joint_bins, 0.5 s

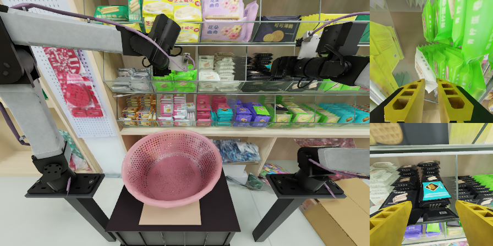R joints 3 42 43 -9 8 1, 306 -404 330, 99 -8 -15, -8 -100 1, 78. L joints -60 98 90 -24 -59 65, 345 90 331, 96 5 -27, -27 3 -96, 19. Camera -251 -1 428, 83 0 -55, 0 -100 0

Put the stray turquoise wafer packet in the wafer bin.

128 129 126 130 128 128 211 128 129 129 128 127 127 44
